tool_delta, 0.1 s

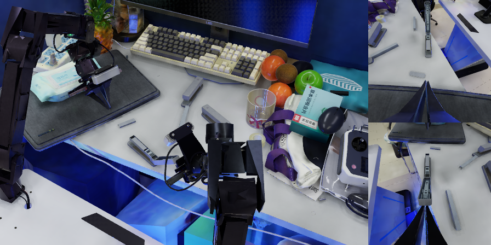R -15 953 856, -51 65 56, 75 1 67, 0. L -214 953 1082, 48 67 -56, -75 -1 -66, 0. Camera 1024, 0 69 73, 100 0 0

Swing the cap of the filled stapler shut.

R529500501499500501500 L500500500500500500500
